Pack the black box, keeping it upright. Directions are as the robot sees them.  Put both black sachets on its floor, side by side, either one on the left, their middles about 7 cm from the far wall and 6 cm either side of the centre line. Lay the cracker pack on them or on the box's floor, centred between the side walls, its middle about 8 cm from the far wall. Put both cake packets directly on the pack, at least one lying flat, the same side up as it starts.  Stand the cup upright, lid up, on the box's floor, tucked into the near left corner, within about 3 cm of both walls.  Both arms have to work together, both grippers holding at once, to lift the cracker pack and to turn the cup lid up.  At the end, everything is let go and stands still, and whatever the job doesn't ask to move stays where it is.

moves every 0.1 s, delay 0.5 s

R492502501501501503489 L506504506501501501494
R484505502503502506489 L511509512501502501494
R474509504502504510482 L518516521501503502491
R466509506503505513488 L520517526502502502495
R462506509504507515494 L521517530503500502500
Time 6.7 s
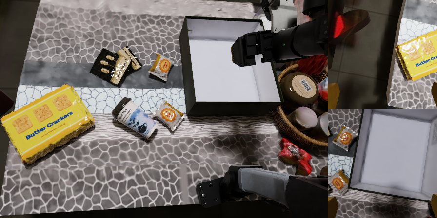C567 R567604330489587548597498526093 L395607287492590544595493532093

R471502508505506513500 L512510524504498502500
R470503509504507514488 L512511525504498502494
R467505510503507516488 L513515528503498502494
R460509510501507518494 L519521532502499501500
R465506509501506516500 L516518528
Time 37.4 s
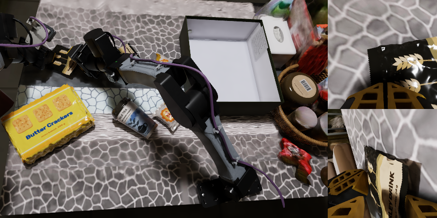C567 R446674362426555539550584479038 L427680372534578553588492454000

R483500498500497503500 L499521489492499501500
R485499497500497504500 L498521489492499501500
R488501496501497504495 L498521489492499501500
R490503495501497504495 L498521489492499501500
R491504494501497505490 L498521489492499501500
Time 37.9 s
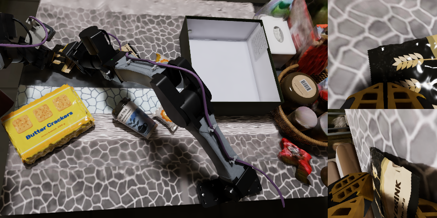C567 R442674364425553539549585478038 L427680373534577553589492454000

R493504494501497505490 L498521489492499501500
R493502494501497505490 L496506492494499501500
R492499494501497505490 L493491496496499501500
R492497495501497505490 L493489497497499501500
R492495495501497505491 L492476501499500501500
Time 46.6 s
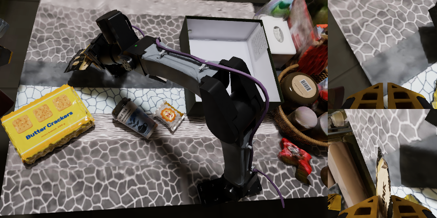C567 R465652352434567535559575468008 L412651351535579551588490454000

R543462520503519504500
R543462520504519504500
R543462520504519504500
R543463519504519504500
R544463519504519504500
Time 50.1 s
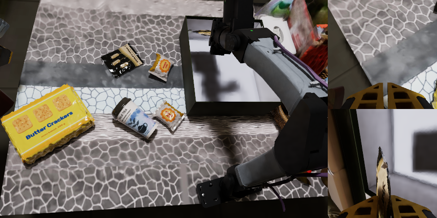C567 R560639373506572569500569428008 L412651351535579551588490454000

R503476518512504503500
R503477518511504503500
R502477517511503502500
R502478516511503502500
R502478516511503502500
R502478516510503502500
R502479516510503502500
R502479515510503502500
R502479515510503502500
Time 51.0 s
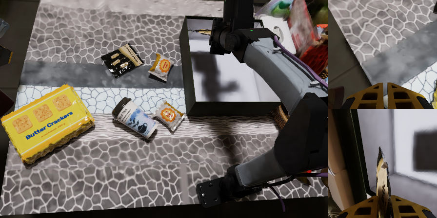C567 R560639374507572569499570428008 L412651351535579551588490454000

R502479515510503502500
R501479515510503502500
R501479515510502502500
R501480514509502502500
R501481513509502502500
R501481513508502502500
R501482513508502502500
R501482512508501502500
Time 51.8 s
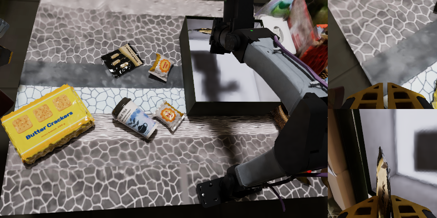C567 R560638374508571570499571429008 L412651351535579551588490454000

R501483512508501502500
R501483512508501502500
R501483512508501502500
R501484511507501502500
R501484511507501502500
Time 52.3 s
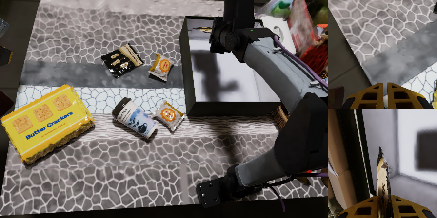C567 R560638375508570571498571430008 L412651351535579551588490454000

R501485510507501501500
R501486509506501501500
R501487509506501501500
R501487508505501501500
R501487508505501501500
R501487508505501501500
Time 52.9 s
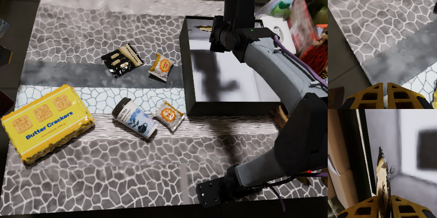C567 R560637375507569572498572431008 L412651351535579551588490454000

R501488508505501501500
R501489507505501501500
R502490507504501501500
R502492506504501501500
R502492505504501501500
R502492505503501501500
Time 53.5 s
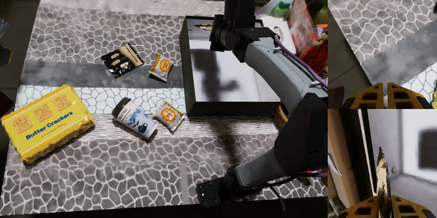C567 R560636376507568573498573432008 L412651351535579551588490454000

R502493505503501501500
R501493505503501501500
R501504505
R502515505502501501500
R502531504
R504548501499500500500
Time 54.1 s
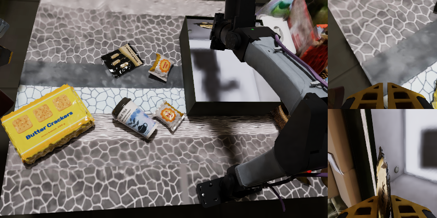C567 R560635376507567574498574433008 L412651351535579551588490454000

R503545501
R503545503
R502542506
R501534505
R502538504
R501535505
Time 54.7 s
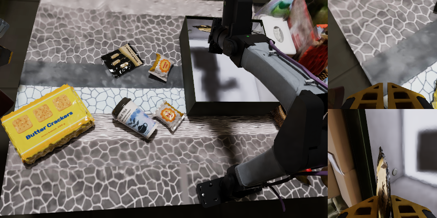C567 R560642377507566574497575434008 L412651351535579551588490454000

R500532505
R500533502
R500529501
R500526500
R500524499
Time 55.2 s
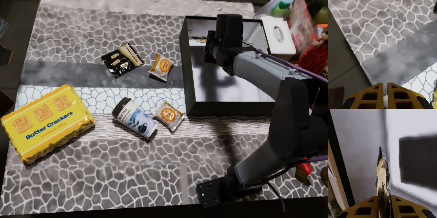C567 R561655378508566574497575434008 L412651351535579551588490454000

R500522498
R499512499
R497503500500498500500
R497503499
R498503499
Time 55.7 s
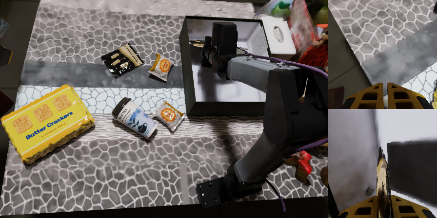C567 R561663379508566575496575434008 L412651351535579551588490454000

R498503499
R497503499
R498503499
R498503499
R497503499
R497503499
R498503499
R498503499
R498503499
R498503499
R497503499
R498507499
R497510500
R498518497499498500514
R498526494497498500507
R498532491497498500517
R498534490496498500511
R497531490497498500517
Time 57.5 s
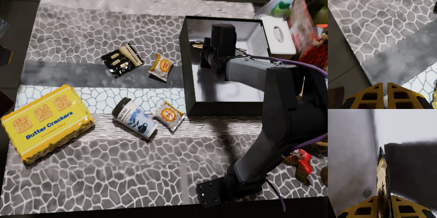C567 R561664380508565576496576435008 L412651351535579551588490454000

R496528491498498500510
R495521485497498500505
R495516479495498501500
R495507472492498501500
R494498467490498501500
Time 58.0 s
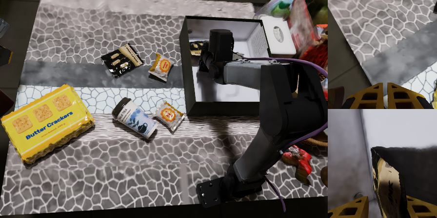C567 R562670378508566575497575434033 L412651351535579551588490454000

R493482469491498502500
R491473473492498502500
R489464479493496501511
R487458485493493500511
R488469489494494500506
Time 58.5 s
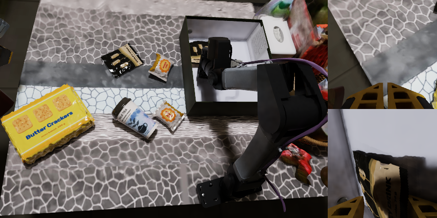C567 R562674373508569572497573431038 L412651351535579551588490454000

R490485490494494500500
R491504486492495500500
R492510486492496500500
R492506490494496500500
R491504492496496500500
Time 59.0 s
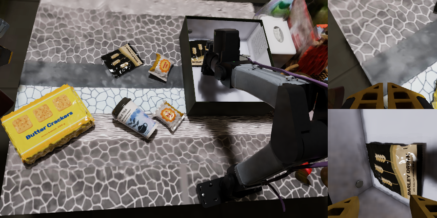C567 R561659370507569572498572431048 L412651351535579551588490454000

R491504492496496500500
R491503493496496501500
R491503493496496501500
R491503493496496501500
R492503493497496501500
